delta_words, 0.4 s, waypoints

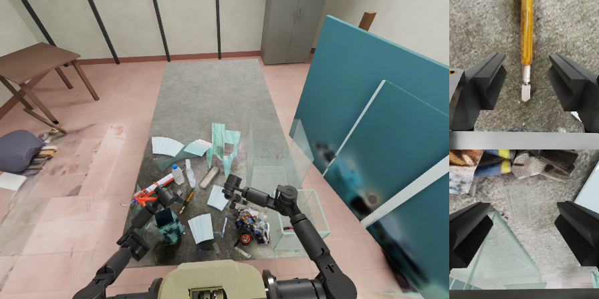R 60 1201 584, 20 93 32, -92 7 39, 59. L -301 1201 578, 12 96 25, 91 -1 -41, 42. Camera 1268, -2 76 65, 100 2 0

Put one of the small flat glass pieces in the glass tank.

R right 11 down 44 away 11 cw 1 tipleft 1 open 2 L right 0 open 2
